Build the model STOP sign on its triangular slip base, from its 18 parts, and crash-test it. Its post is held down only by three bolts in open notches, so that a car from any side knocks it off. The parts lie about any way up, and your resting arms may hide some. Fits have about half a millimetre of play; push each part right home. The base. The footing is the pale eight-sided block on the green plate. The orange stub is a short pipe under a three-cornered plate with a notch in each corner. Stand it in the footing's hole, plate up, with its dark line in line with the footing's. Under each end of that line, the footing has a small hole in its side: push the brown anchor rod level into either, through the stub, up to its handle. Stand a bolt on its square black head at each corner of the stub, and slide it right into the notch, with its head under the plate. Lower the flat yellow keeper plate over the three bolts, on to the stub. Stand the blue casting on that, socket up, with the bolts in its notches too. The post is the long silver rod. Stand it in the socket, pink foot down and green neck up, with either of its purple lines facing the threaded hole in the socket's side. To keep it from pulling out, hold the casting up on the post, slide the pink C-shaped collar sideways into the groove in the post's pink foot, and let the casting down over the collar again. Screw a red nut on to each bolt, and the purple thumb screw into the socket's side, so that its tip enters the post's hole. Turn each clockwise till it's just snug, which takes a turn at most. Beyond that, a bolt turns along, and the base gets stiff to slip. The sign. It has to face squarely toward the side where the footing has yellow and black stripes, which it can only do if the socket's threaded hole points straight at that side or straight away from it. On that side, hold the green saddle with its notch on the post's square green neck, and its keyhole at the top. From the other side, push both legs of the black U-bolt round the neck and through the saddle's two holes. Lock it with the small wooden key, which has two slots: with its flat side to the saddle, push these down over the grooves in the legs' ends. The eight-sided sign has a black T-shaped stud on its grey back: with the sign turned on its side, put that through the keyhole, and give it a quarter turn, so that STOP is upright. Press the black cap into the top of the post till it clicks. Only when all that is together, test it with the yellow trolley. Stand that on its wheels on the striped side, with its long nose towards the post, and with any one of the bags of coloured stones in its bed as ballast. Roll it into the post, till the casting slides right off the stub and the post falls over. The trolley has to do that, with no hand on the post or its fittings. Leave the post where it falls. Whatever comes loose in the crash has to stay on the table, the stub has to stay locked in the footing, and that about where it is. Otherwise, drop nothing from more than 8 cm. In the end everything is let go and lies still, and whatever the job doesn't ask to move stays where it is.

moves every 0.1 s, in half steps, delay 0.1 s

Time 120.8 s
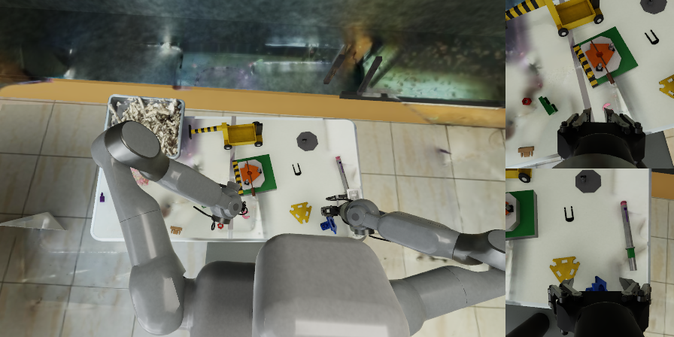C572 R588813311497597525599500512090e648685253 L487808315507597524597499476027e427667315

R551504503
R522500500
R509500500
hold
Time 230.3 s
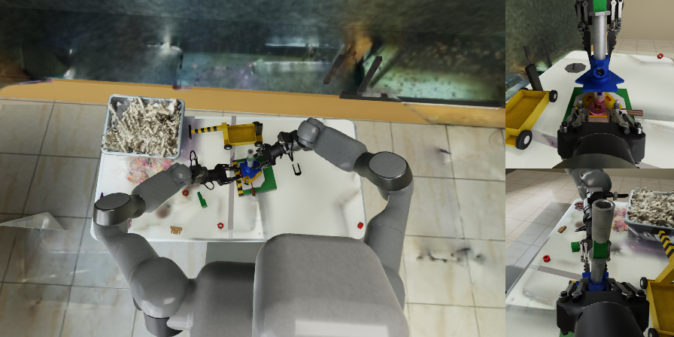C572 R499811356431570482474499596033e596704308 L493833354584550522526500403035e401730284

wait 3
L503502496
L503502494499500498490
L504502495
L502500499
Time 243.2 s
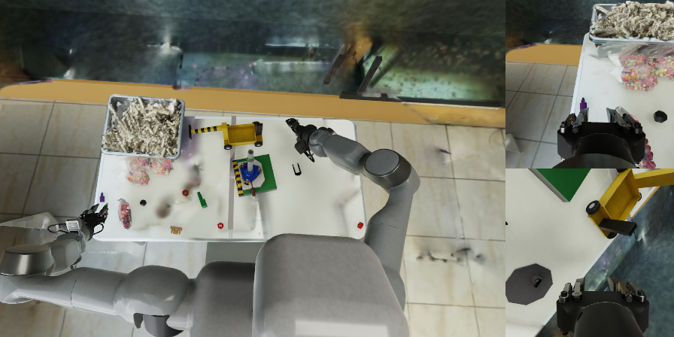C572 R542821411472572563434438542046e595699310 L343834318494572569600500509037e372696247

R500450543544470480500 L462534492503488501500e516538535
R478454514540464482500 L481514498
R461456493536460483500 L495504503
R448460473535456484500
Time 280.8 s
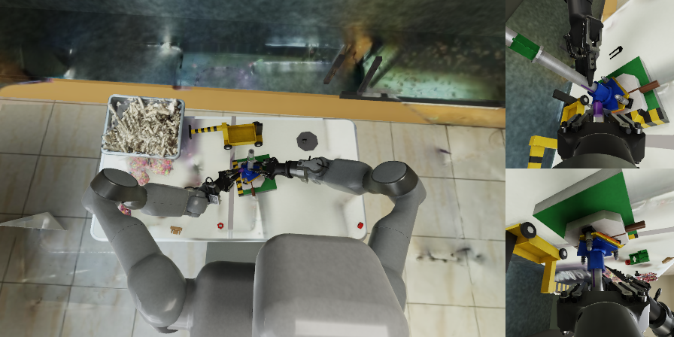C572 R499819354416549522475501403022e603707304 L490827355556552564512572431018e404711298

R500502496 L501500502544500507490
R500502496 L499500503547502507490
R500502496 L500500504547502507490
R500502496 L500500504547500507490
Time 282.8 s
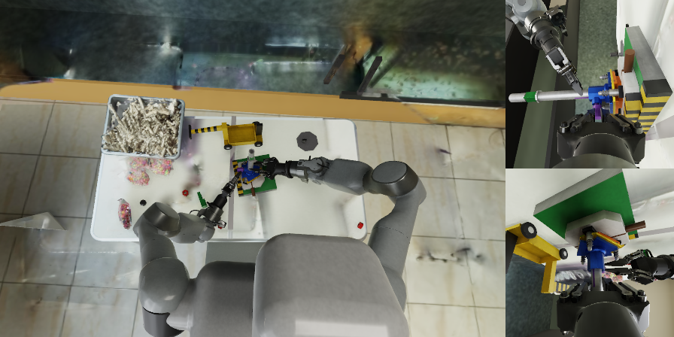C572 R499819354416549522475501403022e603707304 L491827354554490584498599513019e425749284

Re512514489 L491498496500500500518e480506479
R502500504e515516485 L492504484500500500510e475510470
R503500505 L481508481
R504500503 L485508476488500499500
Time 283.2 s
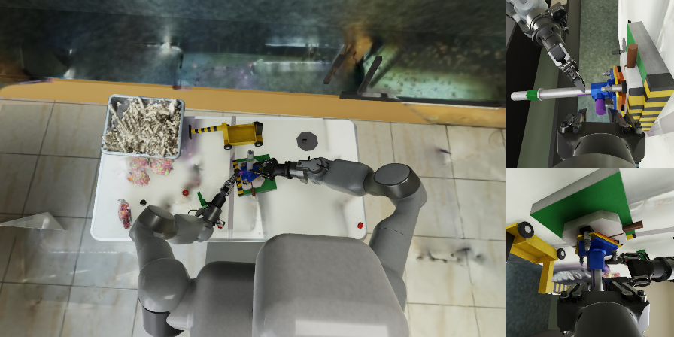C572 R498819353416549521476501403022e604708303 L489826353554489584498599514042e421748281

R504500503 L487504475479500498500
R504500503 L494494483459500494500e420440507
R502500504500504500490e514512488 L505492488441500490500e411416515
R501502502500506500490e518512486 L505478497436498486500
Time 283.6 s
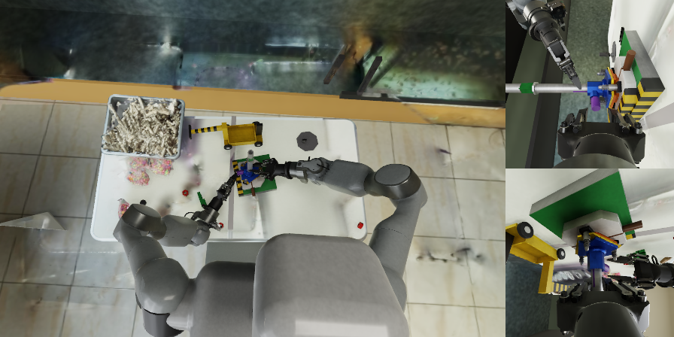C572 R498819353416549521476500403022e605709302 L486828350553508585499600491042e411741282

R501500502498508501490 L515476494436500486500
R500502500499508498490 L510480493436500486500
R500502500499506498490 L508480498439500486500
R502502499 L507482501439502486500
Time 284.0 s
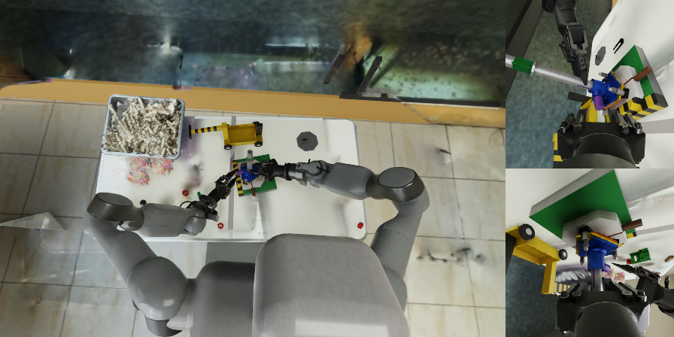C572 R498819353417549525471500404022e607710301 L486826351553542573508584446042e397722285

L505482504437502487500
L499482512440500488500
L501484515440500488500
Re509508491 L498492517440502488500e513458534
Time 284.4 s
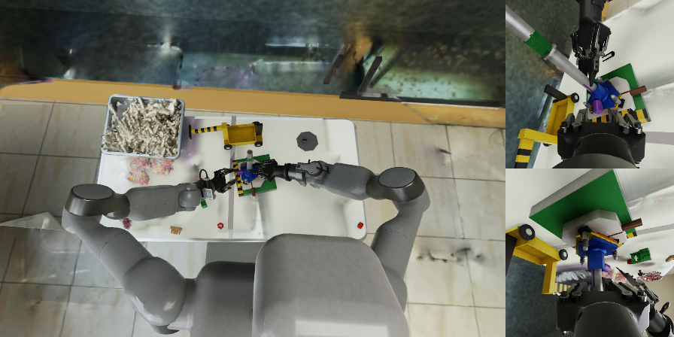C572 R498819353417549526471500404022e607710301 L487824350559566546514548414042e392708288

Re509508491 L494492523441502490500e526470543
L489498522442502492500
L488502524441500490500
L487506527441500490500
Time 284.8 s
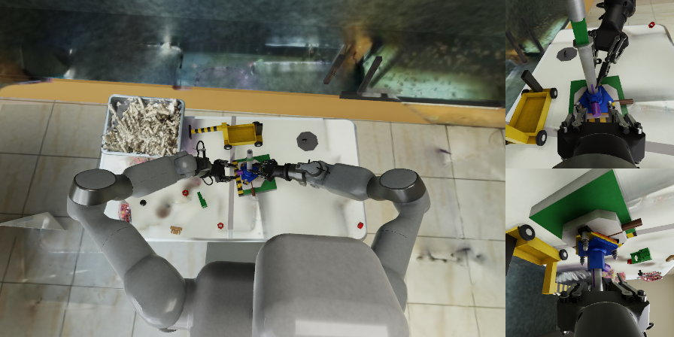C572 R498819353417550526470500404022e608711300 L488822351566574512514503401042e398705295

L485508528441500490500
L482516525439500491500
L480520526440500493500
L479518524468498499500
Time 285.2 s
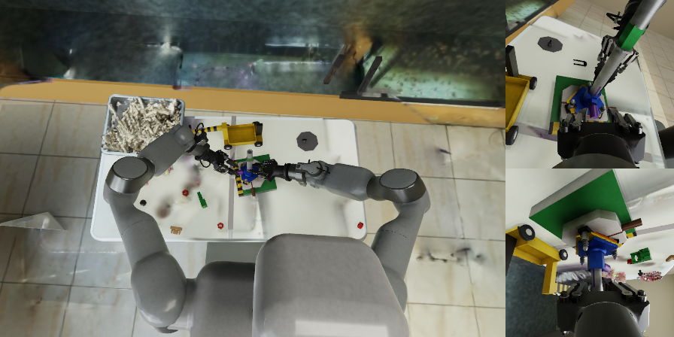C572 R498819353417549526470500404022e608711300 L488822353573564477508458410042e416713305

L479514520488496502500e554534508
L485510510
L493508499
L497506495
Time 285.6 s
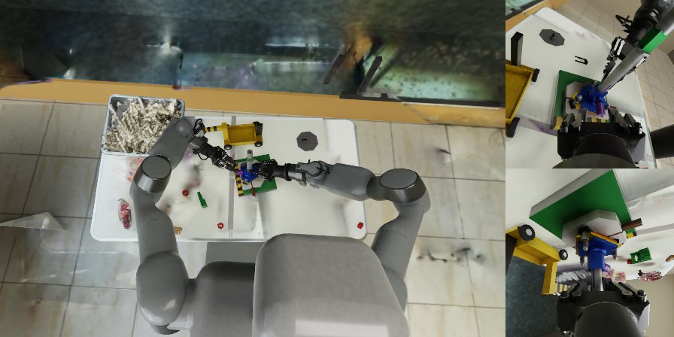C572 R498819353417549526470500404022e608711300 L486823357574561472509449414042e428721308

L497506495
L497506495
L498504496
hold
hold
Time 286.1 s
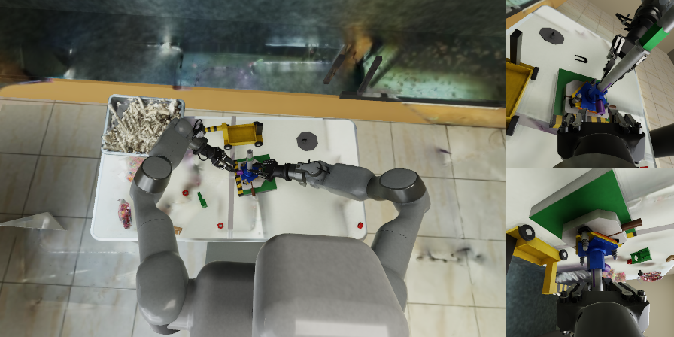C572 R498819353417549526470500404022e608711300 L486824356573562471509449415042e428722308

hold
L507508492496492493500
L511514487491484487500
L504518487491488491500
L503512494495490494500
L512506498496492493500
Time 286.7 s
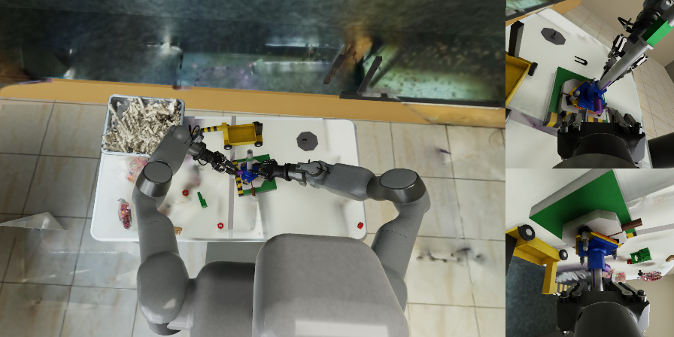C572 R498819353417549526470500404022e608711300 L487826354579555474512444418042e429726306

L508510494495494496500
L505508497498496496500
L507504501
L508506498
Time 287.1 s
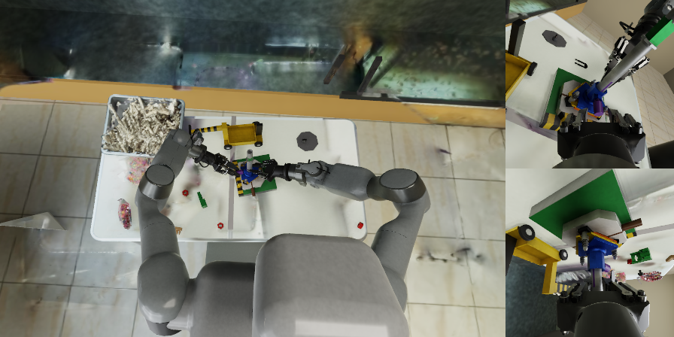C572 R498819353417549526470500404022e608711300 L489828353582552476513442420042e430729304

L512506498
L509502500
L505500502499498498460
L501498502500498500460
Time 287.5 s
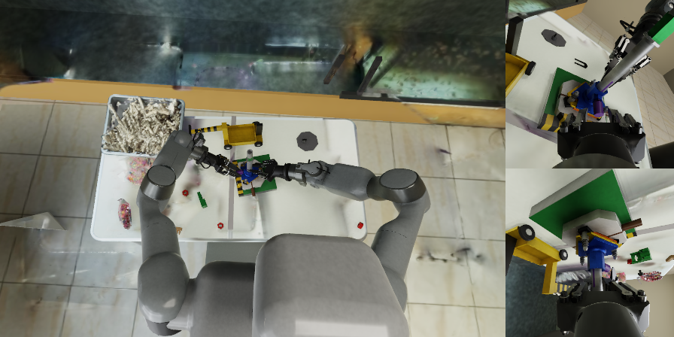C572 R498819353417549526470500404022e608711300 L491829353582552476513442420037e430730304

L500500500500498500469
L501500502500500500482
L501500502500500500482
L501500502500500500482
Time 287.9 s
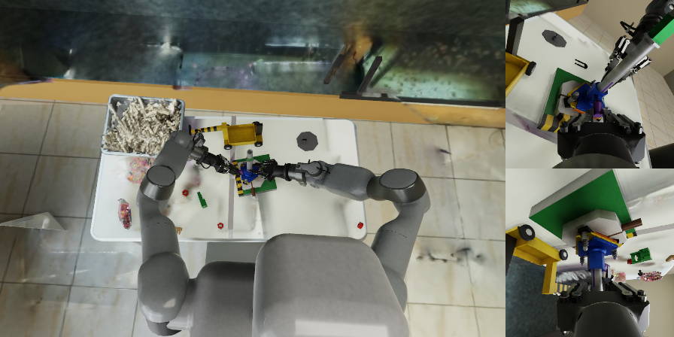C572 R498819353417549526470500404022e608711300 L491829353582552476513442420019e430730304

hold
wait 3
L498498501498502505490
L498498501499502512490
L498498501498504514490
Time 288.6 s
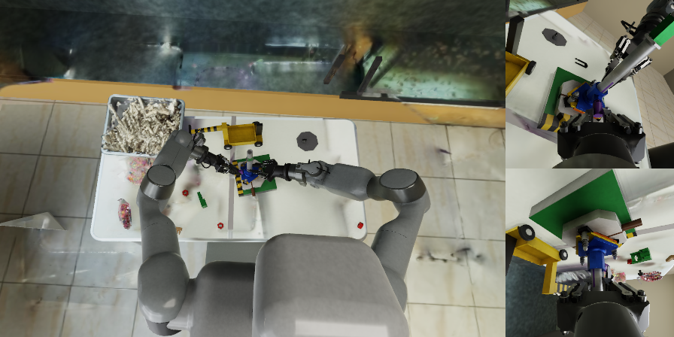C572 R498819353417549526470500404022e608711300 L491829353581554475515441420019e430729305

L500498500498504514490
L499498503514504511490
L499500503531502507490
L501498502537500506490
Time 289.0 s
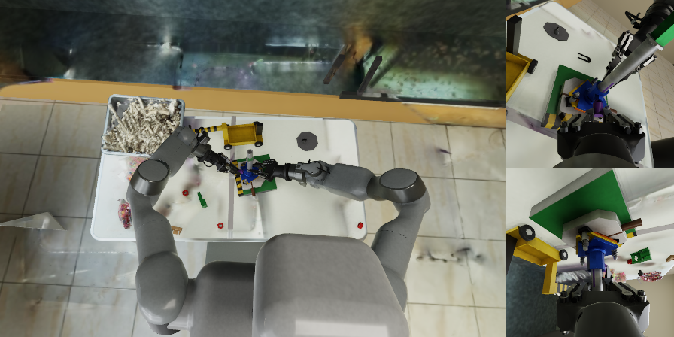C572 R498819353417549526470500405022e608711300 L491829353575562477518448416019e424722306

L501498502538500508490
L500498500538502508490
L502498499538502508490
L501498502535500507490
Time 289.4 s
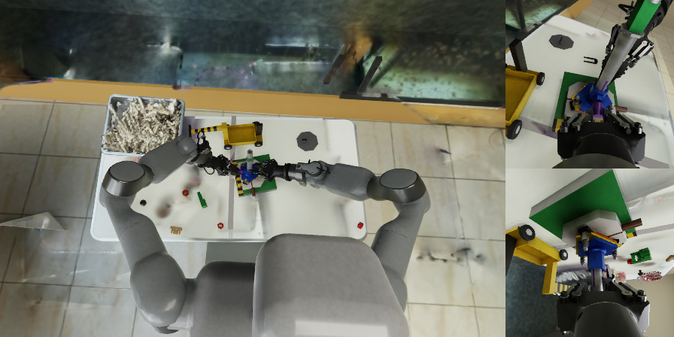C572 R498819353417549526470500405022e608711300 L490829354572569495519473406020e410713302

L501498502535500507490
L501498502537500506490
L500498500537500506490
L500498500535500507490e481484490
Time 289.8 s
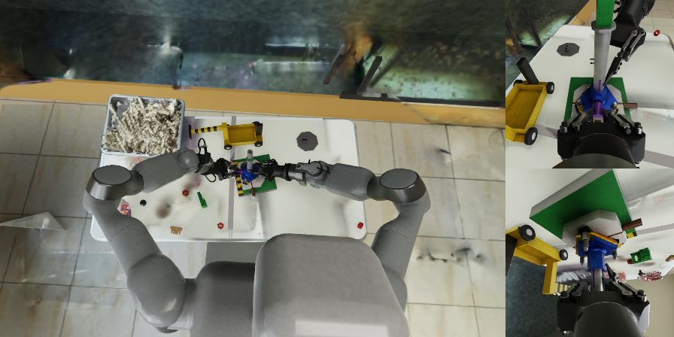C572 R498819353417549526470500405022e608711300 L491829354568572514520500402019e403709298

L500498500536500508490e485486492
L500496500536500508490
L500496500535500507490
L500496500535500507490
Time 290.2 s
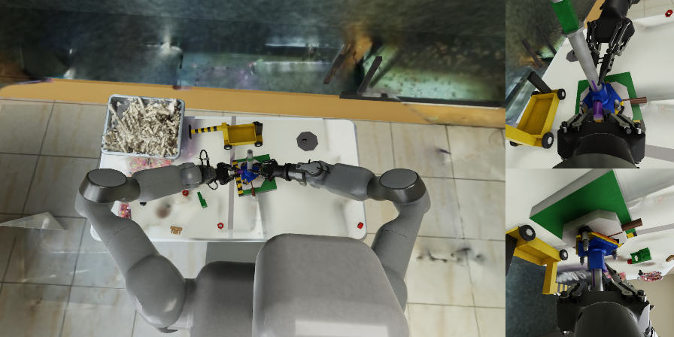C572 R498819353417549526470500405022e608711300 L491829355564569533519527406018e400707296

L500498500537500506490
L500498500537500506490
L500498500535500507490
L501498502535500507490
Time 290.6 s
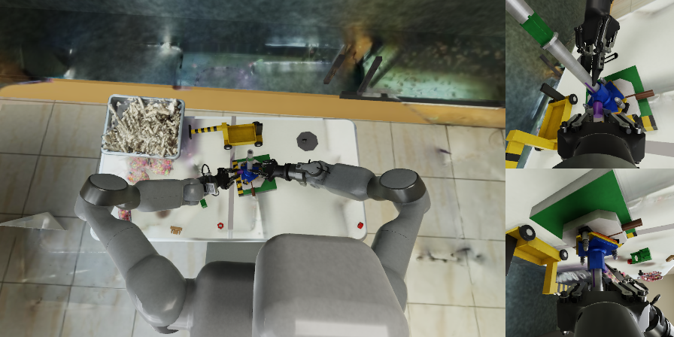C572 R498819353417549526470500405022e608711300 L491828355561561550517552416019e399711294

L499498503535500507490
L499498503535500507490
L499498503535500507490
L499498503535500507490
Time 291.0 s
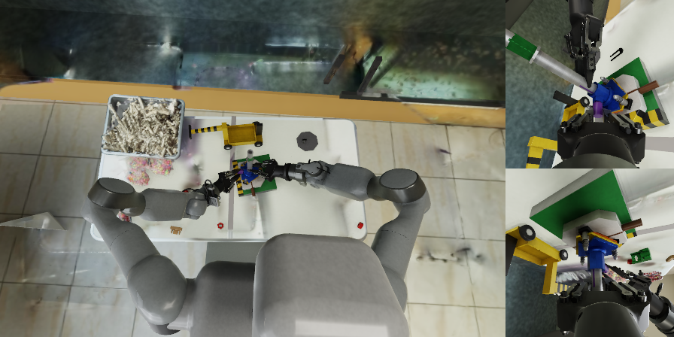C572 R498819353417549526470500405022e608711300 L491828355558549565514573432019e401717293

L499498503537500506490
L499498503537500506490
L497498504536500508490
L498498505536500508490
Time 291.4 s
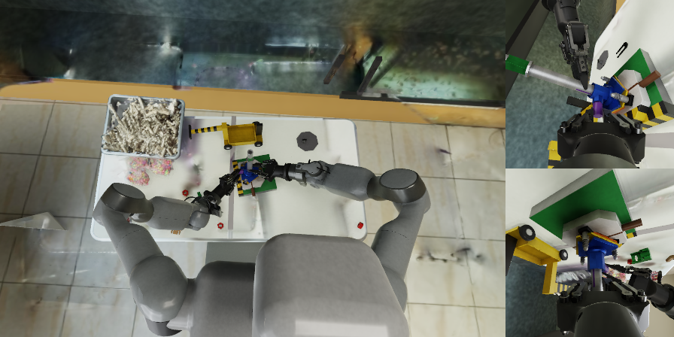C572 R498819353417549526470500404022e608711300 L491827355556533576510588454019e406725292

L498498505538500508490
L498498505538500508490
L498498505538500508490
L498498505537500506490
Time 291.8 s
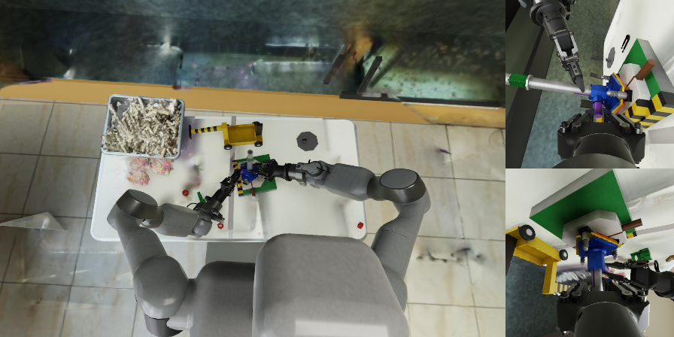C572 R498819353417549526470500404022e608711300 L491827355555515582505598479019e413735290

L498498505538500508490
L498496505538500508490
L498496505538500508490
L497498506523500506490
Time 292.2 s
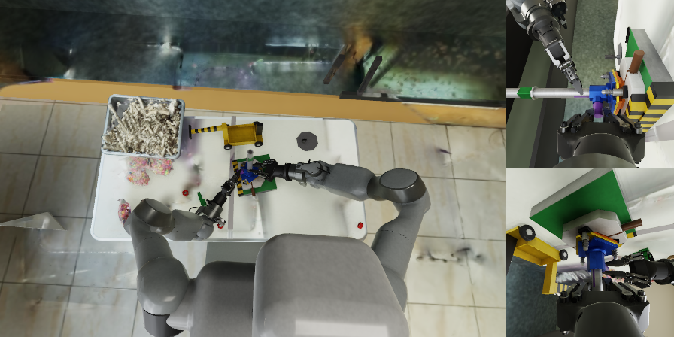C572 R498819353417549526470500404022e608711300 L491827355555496583500600505019e421745286

L497498506508500503490e503510487
L496498505e492500493
L496498505
L496498505
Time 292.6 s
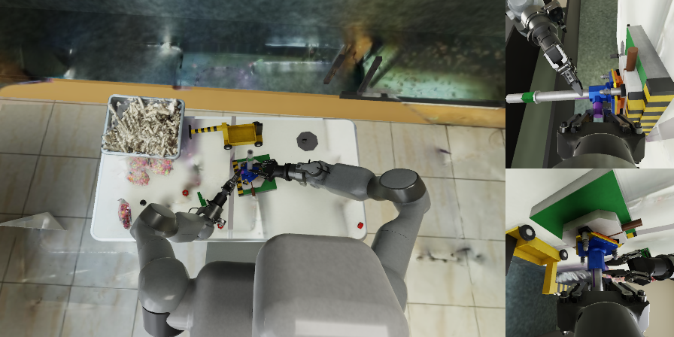C572 R498819353417549526470500404022e608711300 L491827355556491583499599511019e423748283

L496498505
L496498505
L496498505
L496498505
L496500505500500500514
L497500504500500500510
L497500504501500502508
L507504492
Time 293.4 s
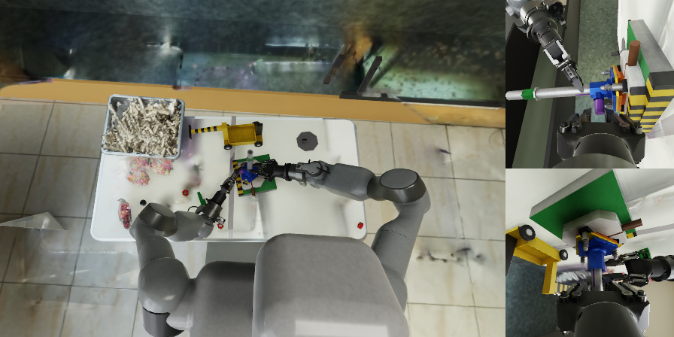C572 R498819353417549526470500404022e608711300 L490826357555491583498599512027e423748283

L506506490
L505504493
L504504495
L504504498476500497500
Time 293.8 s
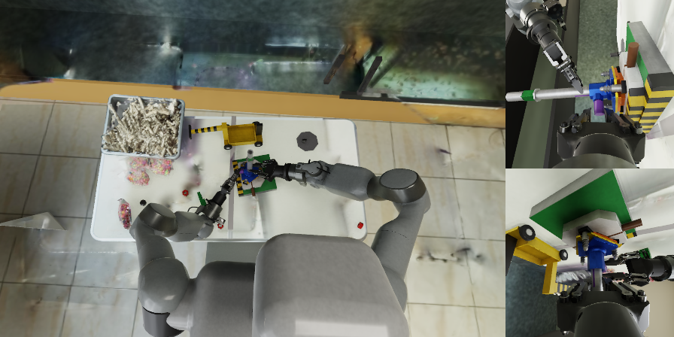C572 R498819353417549526470500404022e608711300 L491826356555491583498599512027e422747284

L504506498453500493500
L500494500447498489500
L505494497447498489500
L507494496447500489500
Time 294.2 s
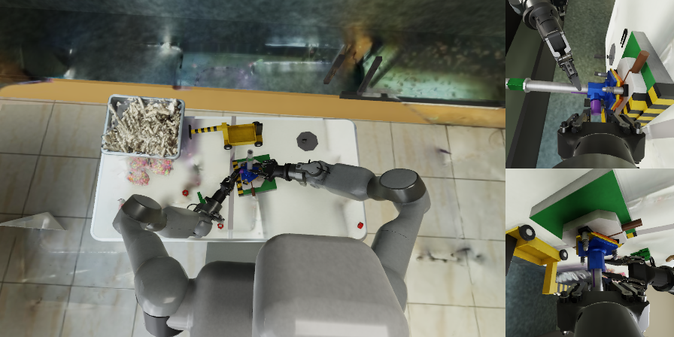C572 R498819353417549526470500404022e608711300 L490828356555515582502598480027e413736288

L507496496445500490500
L504496495445500490500
L504494495447500489500
L504494498470500495472
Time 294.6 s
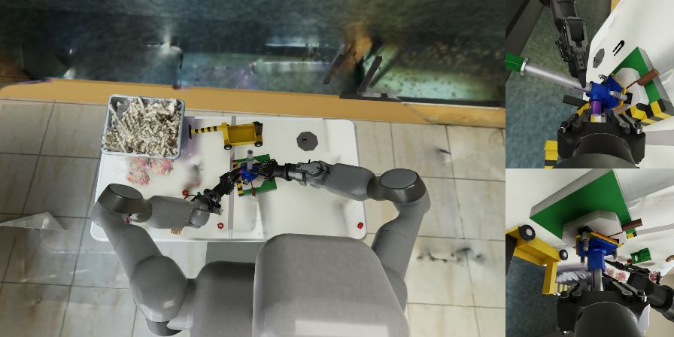C572 R498819353417549526470500404022e608711300 L491829355556543571509582443028e404723292

L503492501493500499472
L502498499500500500483
L500498500500500500483
L500498500500500500483
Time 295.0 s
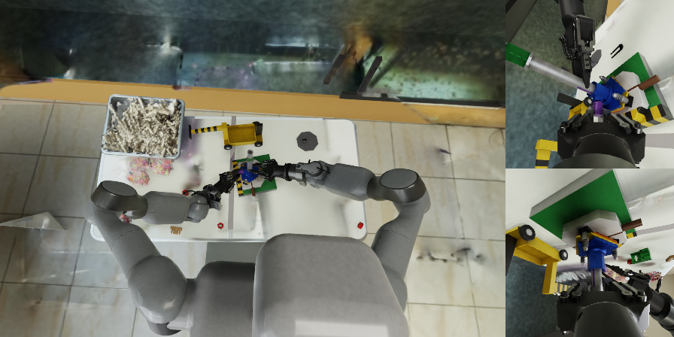C572 R498819353417549526470500404022e608711300 L491828355557548567510577437018e402719292

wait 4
L501498502512500501490
L501498502521500502490
L502498504526500502490
L502498504527500504490
L502498504527500504490
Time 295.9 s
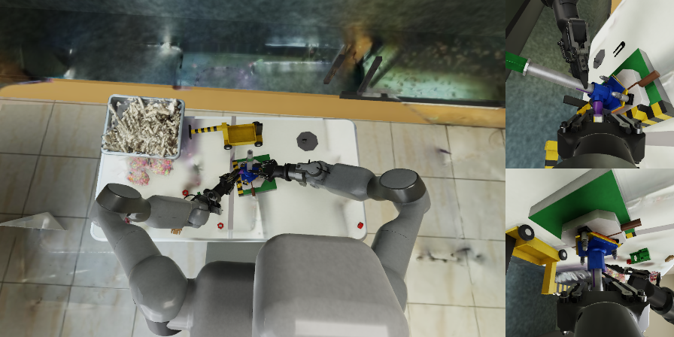C572 R498819353417550525471500404022e608711300 L491828355556539573508585449018e404723291

L502498504527502504490
L502498504529502503490
L502498504529500503490
L502498504527500504490
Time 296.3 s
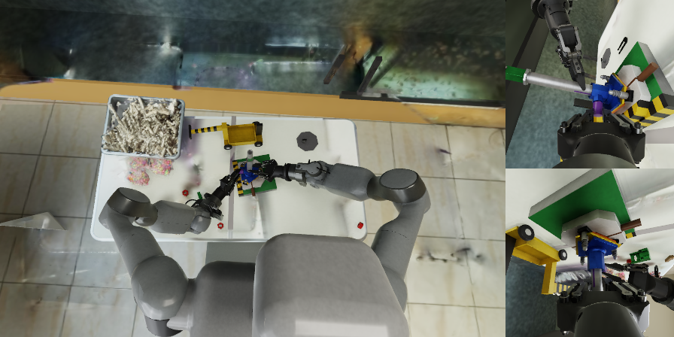C572 R498819353417550525471500404022e608711300 L491828355556525579505594466018e408730290

L502496504527500504490
L502496504527500504490
L502496504527500504490
L502496504527500504490
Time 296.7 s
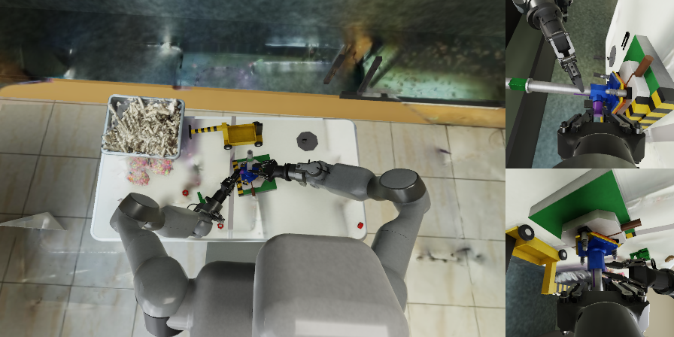C572 R498819352417550525471500404022e608711300 L491827355555512583502599484018e413737288

L502496504529500503490
L502496504529500503490
L502496504529500503490
L501496502528500506490
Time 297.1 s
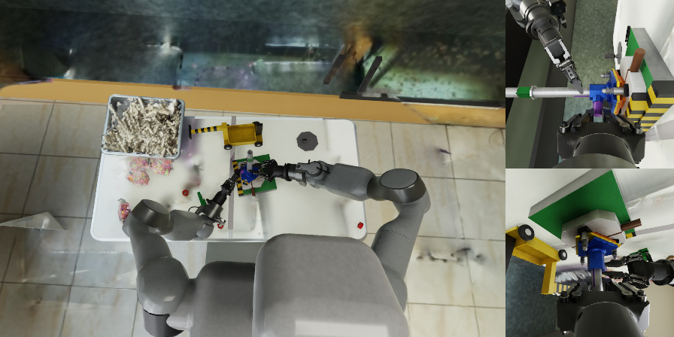C572 R498819352417550525471500404022e608711300 L491827355555497583500600503018e420745284

L501496502528500506490e534546462
L502496504517500502490e518530470
L500500500500500500490
L500500500500500500490
